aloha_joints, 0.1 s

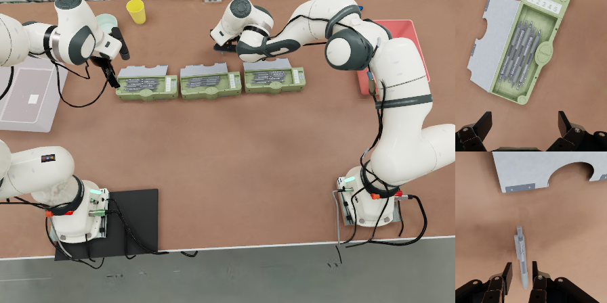R joints 17 63 26 -72 -54 149 -109, 689 -28 40, 40 17 -90, 1 98 19, 30. L joints 11 -4 -29 -146 -2 142 52, 432 393 155, 0 0 -100, -93 -36 0, 88. Camera -247 -3 1105, 35 -2 -94, -5 -100 0
[0.184, -0.074, -0.507, -2.544, -0.036, 2.478, 0.909, 0.99, 0.295, 1.096, 0.453, -1.253, -0.946, 2.603, -1.897, 0.34]

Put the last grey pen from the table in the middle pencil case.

[0.184, -0.074, -0.507, -2.544, -0.036, 2.478, 0.909, 1.00, 0.287, 1.130, 0.468, -1.218, -0.941, 2.621, -1.922, 0.33]
